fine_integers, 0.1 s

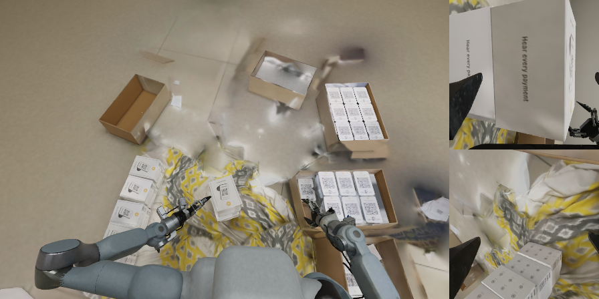R 343 -317 318, 53 34 -78, -75 -23 -62, 101. L 355 160 344, 62 -68 -38, 14 -38 92, 101. Camera 76 53 1488, 44 3 -90, 5 -100 -1
34289,-31652,31828,-20462,14195,-3418,10092,35456,15968,34397,19173,5789,5811,10075

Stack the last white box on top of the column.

34301,-31644,31841,-20460,14205,-3410,10140,34002,19507,36147,19177,5868,5872,10140
